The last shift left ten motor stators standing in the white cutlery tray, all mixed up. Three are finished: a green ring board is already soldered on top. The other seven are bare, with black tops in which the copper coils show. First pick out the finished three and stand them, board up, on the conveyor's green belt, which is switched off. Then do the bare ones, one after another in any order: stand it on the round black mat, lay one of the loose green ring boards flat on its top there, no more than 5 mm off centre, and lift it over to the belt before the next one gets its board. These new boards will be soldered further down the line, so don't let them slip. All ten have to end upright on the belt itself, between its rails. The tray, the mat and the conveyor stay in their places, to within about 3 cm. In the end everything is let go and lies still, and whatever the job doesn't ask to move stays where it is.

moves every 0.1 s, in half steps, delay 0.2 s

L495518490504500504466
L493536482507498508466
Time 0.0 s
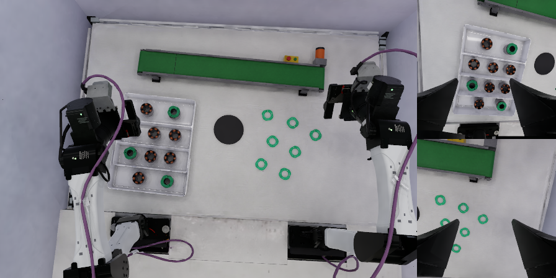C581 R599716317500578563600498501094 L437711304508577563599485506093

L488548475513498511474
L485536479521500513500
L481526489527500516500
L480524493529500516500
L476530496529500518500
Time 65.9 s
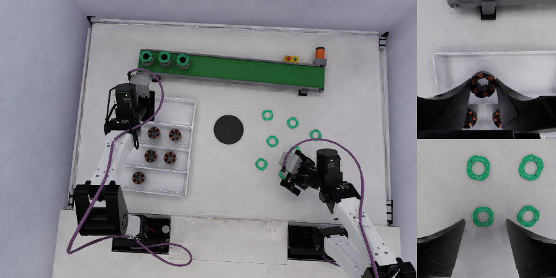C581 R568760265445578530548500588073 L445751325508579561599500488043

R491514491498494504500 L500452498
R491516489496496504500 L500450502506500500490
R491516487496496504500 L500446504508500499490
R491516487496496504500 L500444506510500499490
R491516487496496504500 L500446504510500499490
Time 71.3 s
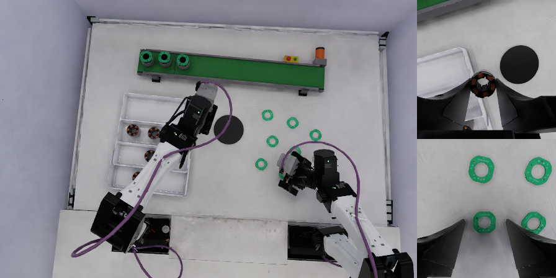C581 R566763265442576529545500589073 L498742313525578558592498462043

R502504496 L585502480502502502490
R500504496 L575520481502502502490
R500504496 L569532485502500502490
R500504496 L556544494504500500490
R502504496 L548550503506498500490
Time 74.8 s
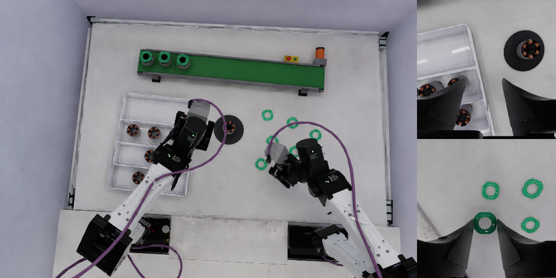C581 R554748268450584522554510583039 L486741303519574564596501471066

R425434611535520512490 L447482510508504497500
R421434609535520512490 L445482510508504497500
R407436616535520512490 L424486507510500497500
R421436603533516514490 L442484506508502497500
R421436603533516514490 L446484506510504497500
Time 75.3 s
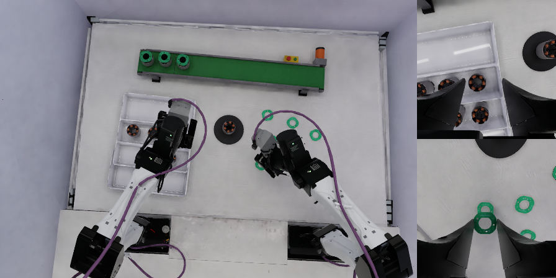C581 R544749277455585528563508577039 L472741304515572567597501476066

R421434603533518514490 L448486507510506497500
R422432597533514514490 L454490505508504497500
R422436595533512516490 L454494505508504499500
R430438587531512516490 L466494506508506497500
R430438589531512516490 L464498506508506497500
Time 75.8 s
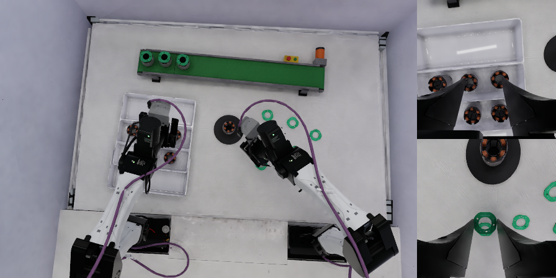C581 R536749284459585532569506572039 L462741305513571570598502480066

R427438585531510516490 L464496506508504497500
R439436574531506516490 L480488505508506497500
R446438570531504516490 L490490505508508497500
R448438568531504516490 L494494504508508497500
R448440570531504516490 L492500505508508499500
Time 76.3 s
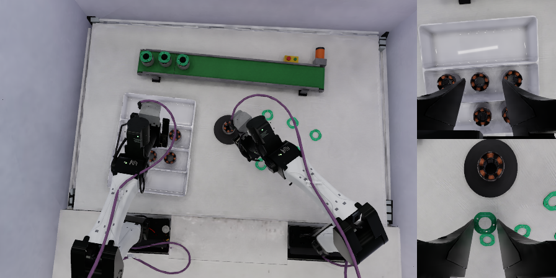C581 R531751289461586535573505568039 L455743305512570570598502482066

R444442568531502516490 L490502505506506500500
R444442568531502518490 L490502507508506499500
R444440568531502518490 L490502507506506498500
R446436566531502518490 L492502505506506498500
R450432565531500518490 L496498504504506498500
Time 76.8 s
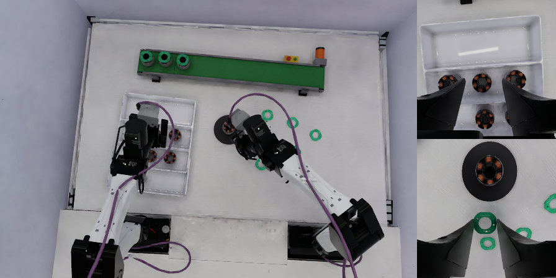C581 R529753290463586535574505567039 L454745305512568572598502482066

R452430561531500518490 L500496504504508500500
R454430561531498518490 L500496504502508500500
R454432559531498518490 L500496502502506500500
R454432559531498518490 L500496502502506498500
R457436555529498516490
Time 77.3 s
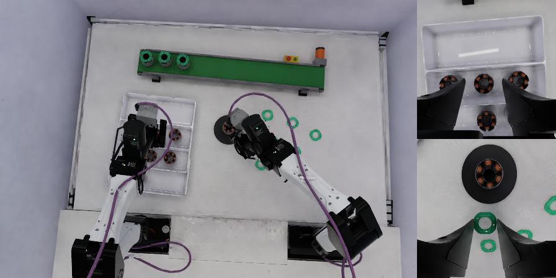C581 R528753291463585537575504566039 L453746306512568573598502482066

R467450542523498513490
R482468527516500507490
R493484514510500503490
R498492504
R500494500
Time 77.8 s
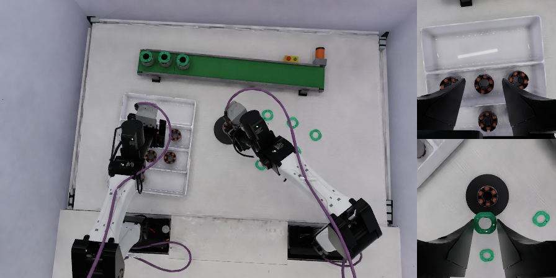C581 R523746298457578546575502566039 L453745306514567573598501479066

R502498496
R504498496
R504498496
R504498496
R504498496
R504498496
R504502496
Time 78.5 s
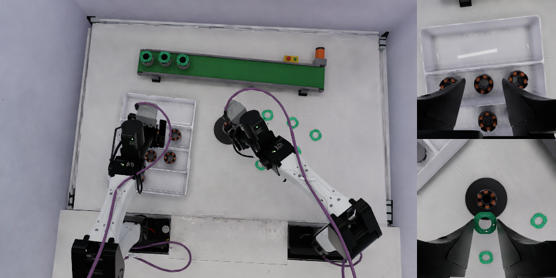C581 R522745299457577548575501566039 L453745306515567573598501479066

R504506496
R504508496
R504508496
R489510513
R472512532
R463518545 L498520496492500503500
R455524551 L498536494488500503500
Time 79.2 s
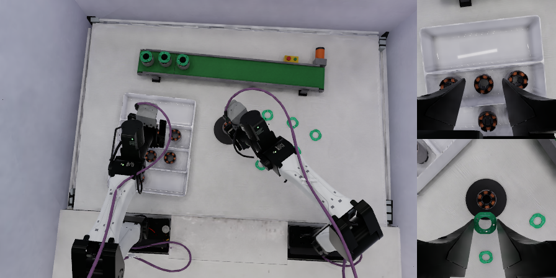C581 R522744300457576548575501567039 L453745306515567573598501479066

R468532534 L498540494486500503500
R479532519 L497548492484500503500
R487528513 L497544490484500503500
R489524513 L497540490486500503500
R489524513 L497536492486500503500
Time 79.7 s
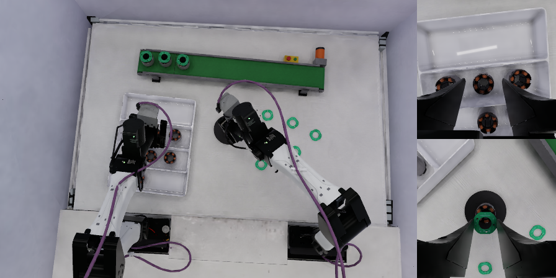C581 R517746305457577548574501567039 L453749305514571569598501479066

R487524515 L497534492488500503500
R487524515 L497532492488500503500
R487526515 L497532492488500501500
R489526513 L497532492488500501500
R489526513 L497528492490500503500
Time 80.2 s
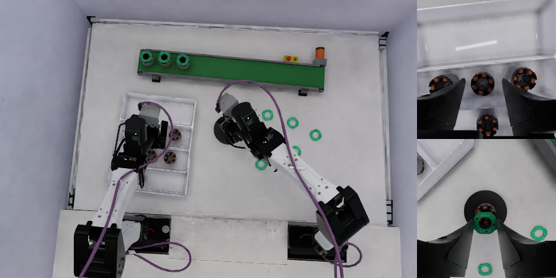C581 R517748305457577547574501567039 L453754304514574566598500479066

R491524511 L500522494492500501500
R493526509 L500516496494500500500
R492526507 L500514496
R492526507 L500514496
R494526506 L500514496
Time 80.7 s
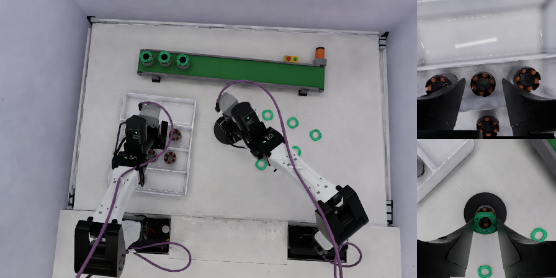C581 R517748306456576548574501567039 L453756304514576564598500479066

R494524504 L500512496
R494512504 L500508498
R494496506
R494490506
R496490506
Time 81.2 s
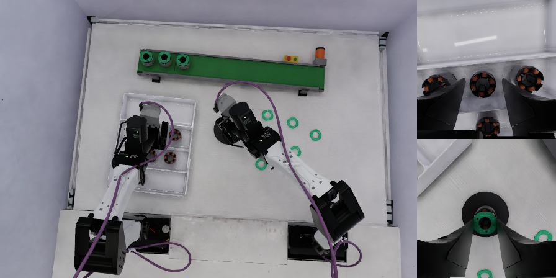C581 R516752306458578546574501567039 L453757303513577562598500479066

R496492504
R498492504
R498494502
hold
hold
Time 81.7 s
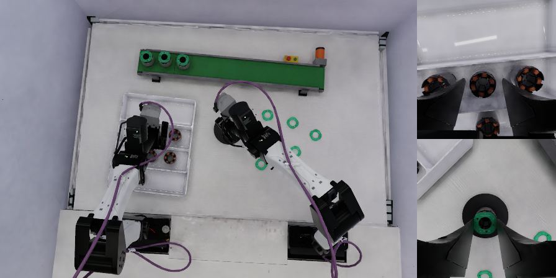C581 R516752307457577547574501567039 L453758303513577562598500479066

hold
R500498500500500500518
R500498500500500500518
R500498500500500500518
hold
R502518498
R502536498
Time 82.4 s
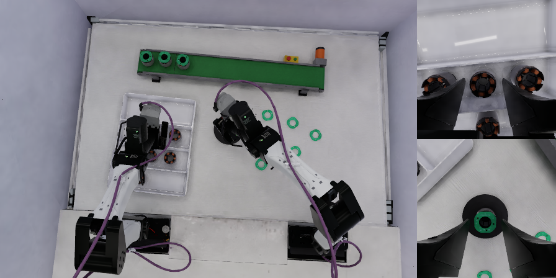C581 R516751307457577547574500567056 L453758303513577562598500479066

R502546498
R506560494
R511558487494500496500
R511548485494500496500
R511534487
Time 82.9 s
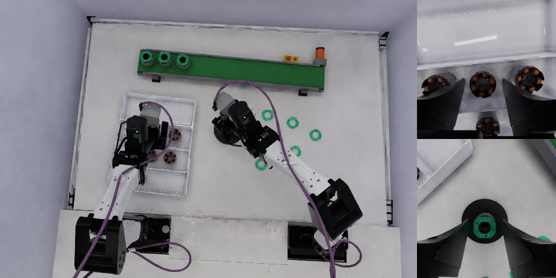C581 R515754308456575549574500567056 L453758303513577562598500479066

R509530487
R511530485494500496500
R513532483494500496500
R513530485494500496460
R509522489496500496460
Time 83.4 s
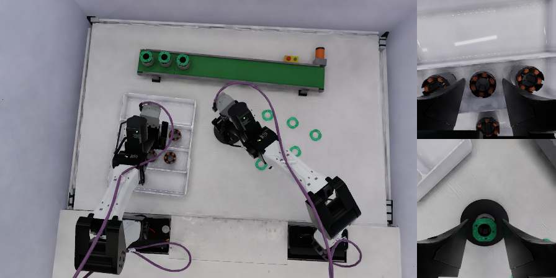C581 R515755309456575549574500567056 L453758303513577562598500479066

R504510498498500498460
R504508498498500498460
R502484498498500498460
R502462498498500498460
R508436499
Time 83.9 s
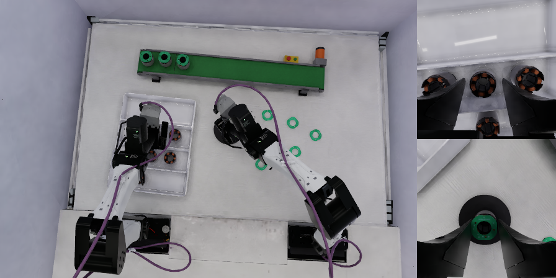C581 R516757307457576548574500567044 L453758303513577562598500479066

R512410501498502498490
R527392512500508500490
R540374525506514506490
R557374538513520509490
R571380549515526511490
R580398555515528511490
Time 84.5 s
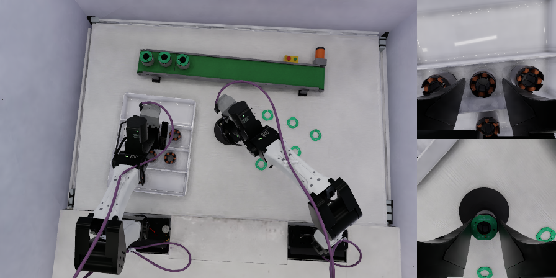C581 R520754305462582543576501565044 L453758303513577562598500479066

R581418551515530509490
R583432547512528507490
R585438541512528505490
R587440540512528505490
R589440540514530505490
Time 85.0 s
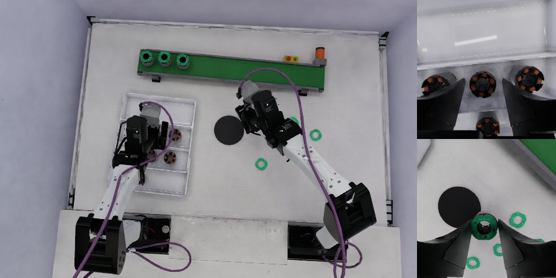C581 R534748314468580551586502552044 L453758303513577562598500479066

R589440542514530505490
R589438542516530505490
R587436546516530505490
R587436546518530505490
R585436547518530505490
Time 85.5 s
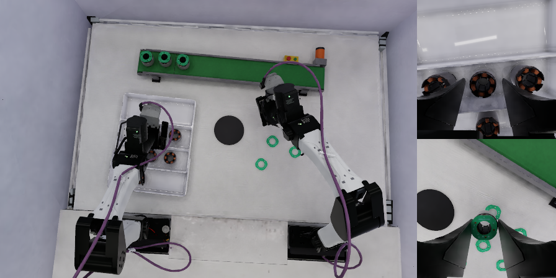C581 R552748320479581555594501534044 L453758303513577562598500479066

R585436549520528505490
R585436551520528505490
R588436552520528503490
R588436554520530503490
R586436557520530501490
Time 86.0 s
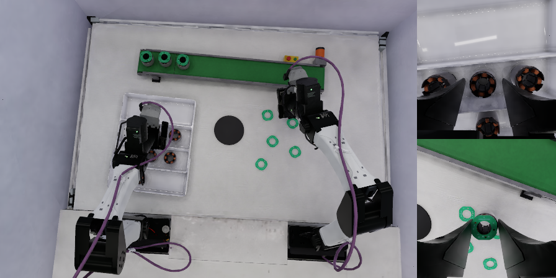C581 R568748325488580559598501518044 L453758303513577562598500479066

R586436563520530501490 L500500500500500500490
R587436569520530501490 L500500500500500500490
R587444572518530501490 L500500500500500500460
R585452573516528499490 L500500500500500500460
R571454582514524499490 L500500500500500500460
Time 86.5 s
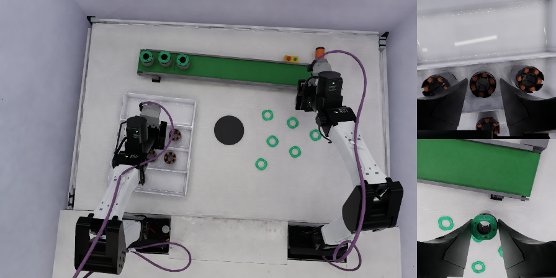C581 R584745332499578563600501501044 L453758303513577562598500479048

R560454590514520499490 L500500500500500500460
R538458596512514499490 L500478500500500500460
R529460606514510497490 L500458500500500500460
R526458591516508497490 L500456500
R523466569516506497490 L500438502
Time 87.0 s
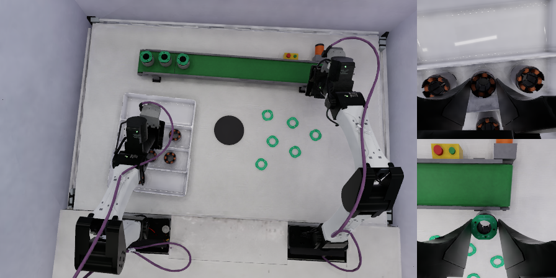C581 R591746343504579561600501492044 L453758303513578562598500480043

R519474547514506499490 L501426508506500500490
R519476539512506499490 L503420512508500499490
R519476541512506499490 L503428514510500499490
R519478539512506499490 L501438510508500499490
R516482535512504499490 L501448508506500500490
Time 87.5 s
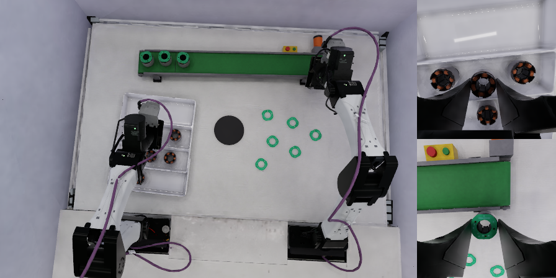C581 R592748349505580560600501491044 L453751302513580559598499480043

R518484533512504497490 L501448510508500499490
R518486531512504497490 L501446512510500499490
R518488531512504497490 L501444514512500499490
R518490531510504497490 L501444514512500499490
R518492531510504497490 L503444516512500499490
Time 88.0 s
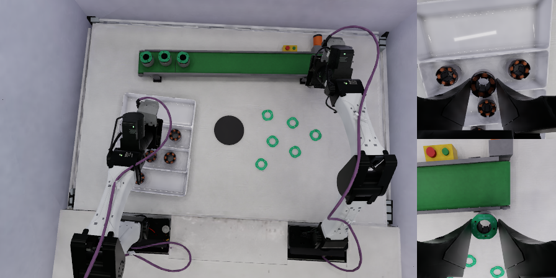C581 R592748350505580560600501491044 L452747301513580558598499480043

R518492531510504497490 L503450516512500499490
R518490531510504497490 L501454516512500499490
R518490529510504497490 L501460514510500499490
R518490529510504497490 L501462514512500499490
R518490529510504497490 L501460516512500499490
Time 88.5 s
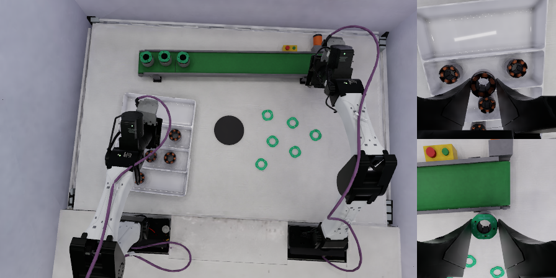C581 R592748350505580560600501491044 L452745301513581558598499480043

R518492529510504497490 L501460518512500499490
R518490529510504497490 L503464518512500499490
R518492529510504497490 L501476512508500499490
R518492529510504497490 L500492504
R518492529510504497490
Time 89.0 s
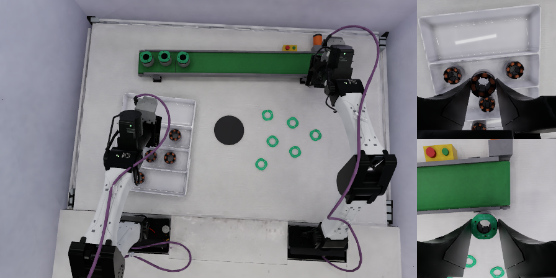C581 R592748350505580560600501491044 L453740303513578562598500480043

R518492529510504497490
R518492529510504497490
R518490529510504497490
R508494505504502500490
R499496482500500500490
R499490482
R501482484504500500490
R505468486504502500490
R505454488506502500490
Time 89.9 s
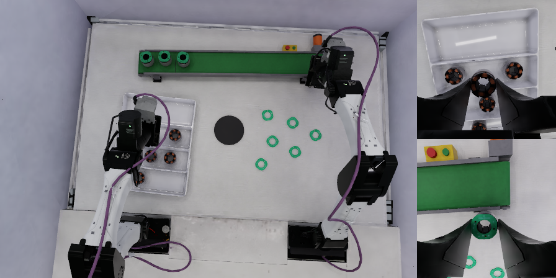C581 R592748350505579562600501491044 L453739303513577562598500480043

R505438490508502499490
R505422490510502499490
R505408490514502499490
R505394490516502501490
R506396496518502501490
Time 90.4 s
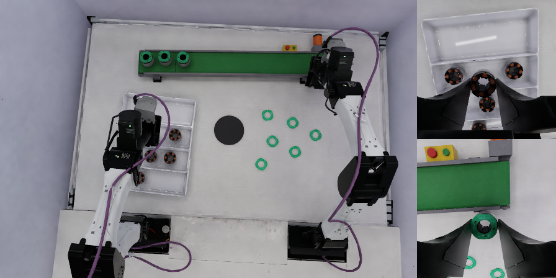C581 R592748350505578562600501491044 L453740303513578562598500480043

R506400500518502501490
R504414502516502499490
R504424502514502499490
R506426502514502499490
R506424502514502499490
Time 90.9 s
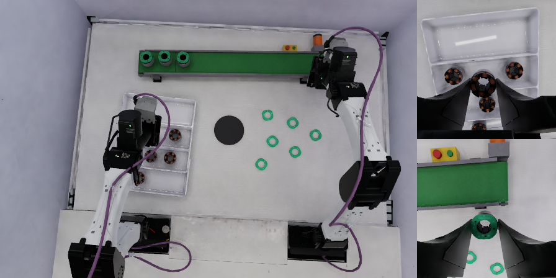C581 R592744348505578563600501490044 L453740303513578562598500480043

R504426504516502499490
R504434506514502499490
R505454508512500499490
R504484506
R502504506
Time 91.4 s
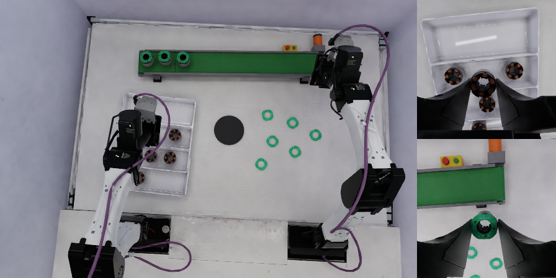C581 R592734348505574568600502490044 L453740303513578562598500480043

R502510506
R500510506
R500510506
R500510506
R500510506
R500510506
R498510506
R498510504
R498512502
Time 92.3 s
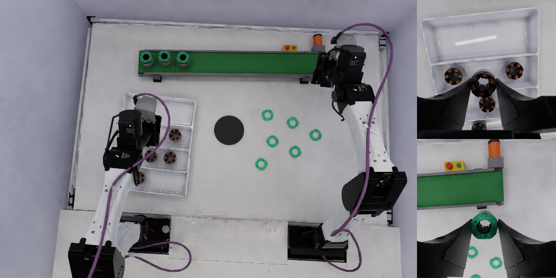C581 R592733348505573568600502490044 L453740303513578562598500480043

R500510502
R500504500
hold
hold
hold
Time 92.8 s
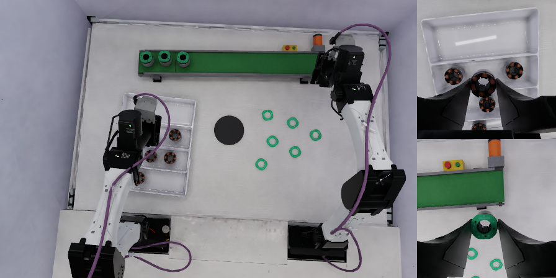C581 R592735349505573568600502490044 L453740303513578562598500480043

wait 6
R503496520
R506494538502496500490
R508494556
R512510553498492498490
R511530545490492499490
R510542537488492499490
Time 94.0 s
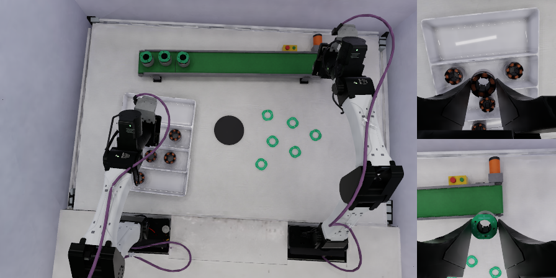C581 R593730358505568573600501492044 L453740303513578562598500480043

R508556526484492501490
R503564512482494501490
R500560498482494501490
R499554490482496501490
R499546486484496501490
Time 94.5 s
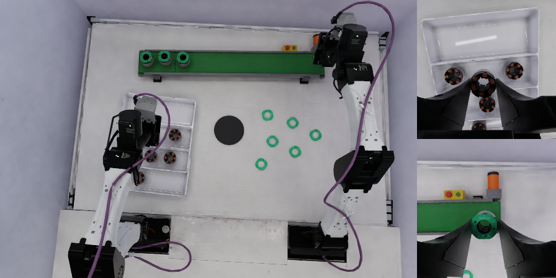C581 R595736367504570571600500495044 L453740303513578562598500480043

R499540488486498503490
R499538488488498503490
R499536488488498503490
R499538488488500503490
R499538488488500503490
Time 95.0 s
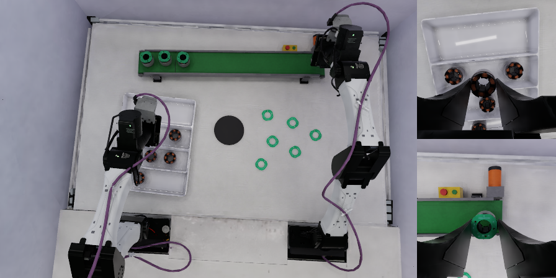C581 R595740366503573568600500496044 L453740303513578562598500480043

R501540488488500503490
R501534488488500503490
R499526488490500503490
R499520488490500503490
R499518486492500503490
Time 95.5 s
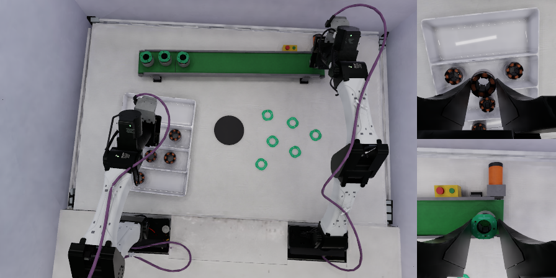C581 R595743366503574567600500496044 L453740303513578562598500480043

R499518486492500503490
R499520486492500503490
R499520486492500503490
R501520488492500501490
R501518490492500501490
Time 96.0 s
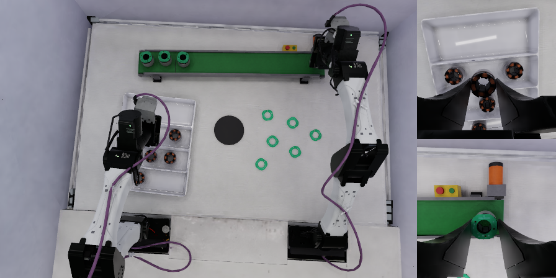C581 R595743366502575566600500496044 L453740303513578562598500480043

R501516492
R500512494
R498504498
R498496502
R498494504
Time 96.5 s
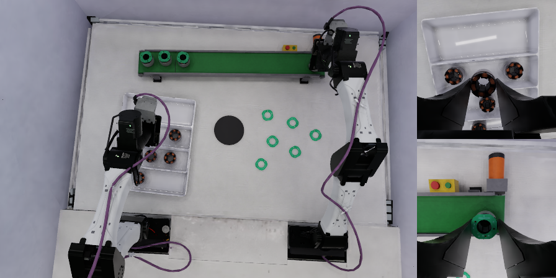C581 R595746364502578563600500496044 L453740303513578562598500480043

R498494504
R498494504
R498494504
R500494504
R500494504
R500494504
R500494504
R500500502
R500506502
R500506502
R500512502500500500490
R500520500498500500490
R500522498
R500516498
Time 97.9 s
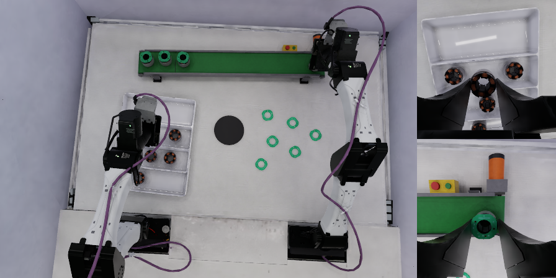C581 R595747365502577563600500496044 L453740303513578562598500480043

R500512500
R500510500
R500510500
R500510500
R500510498
R500510498
R500510498
R502510498
R500510498
R500510498
R500510498
R500510498
R500508498
R500508498
R500506500500500500514
R500504500500500500514
R500496500502500500513
R500488498
R500462496504500500500
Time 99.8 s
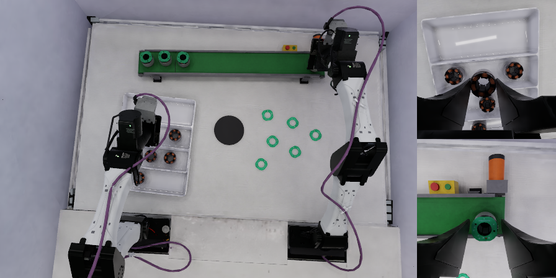C581 R595747365502577564600500496056 L453740303513578562598500480043

R499440492506500500500
R499414492508500499500
R499386490512500499500
R499366490514500499500
R501360488516500499500
R501376486514500499500
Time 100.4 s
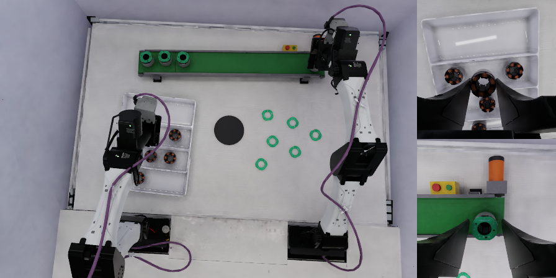C581 R595745366502577564600500496056 L453740303513578562598500480043

R501394484512500499500
R501408484510500499500
R501418484508500499500
R501420486510500499500
R499418488510500499500
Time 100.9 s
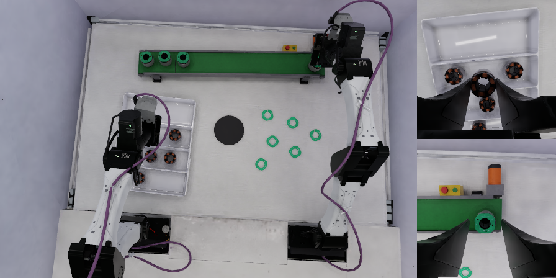C581 R595738365502575566600500496056 L453740303513578562598500480043

R499424490510500499500
R500436494510500499500
R502462498506500500500
R502492498
R500516500
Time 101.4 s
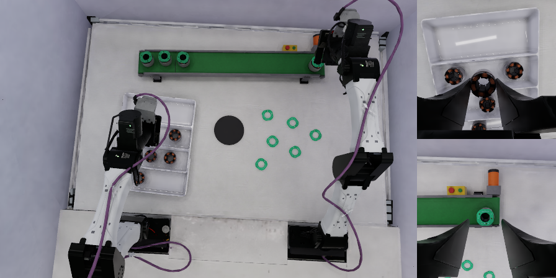C581 R595726364502571570600500496056 L453740303513578562598500480043

R500526500
R500524500
R502524502
R500522504
R500522502
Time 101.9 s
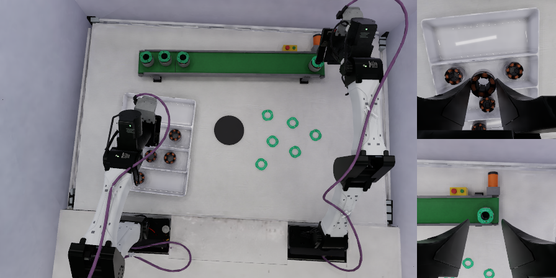C581 R595725364502571570600500496056 L453740303513578562598500480043

R498522502
R500520502
R500520502
R500516502
R500508502
hold
R500496502
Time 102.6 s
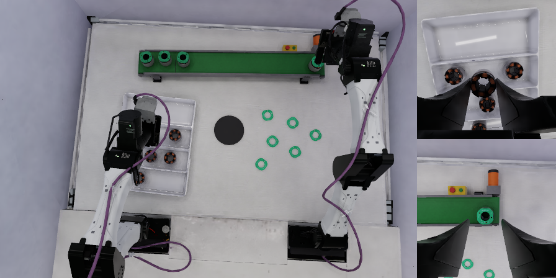C581 R595728364502573569600500496056 L453740303513578562598500480043

hold
R500496502
R502496502
R500496502
R500496502
R500496502
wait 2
R480500497502498500460
R457502493500496500460
R437508488498494502460
R417506481498492502482
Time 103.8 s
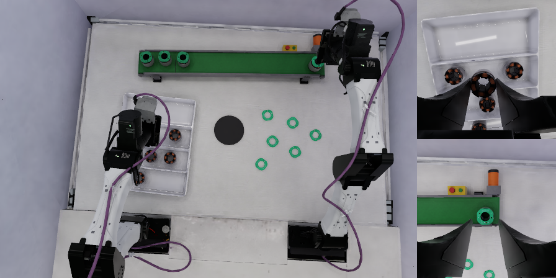C581 R595729364502573569600500496032 L453740303513578562598500480043

R405506480498492502488
R408506476498494502500
R431510480498498502500
R451520483496502500500
R475530486494504500500
